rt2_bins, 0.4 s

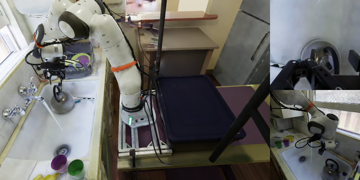R 526 -238 162, 13 25 -96, 97 18 18, 64. Camera 4 626 862, -4 -74 -67, -100 5 0

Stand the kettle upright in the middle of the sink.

0 148 102 116 111 121 125 72
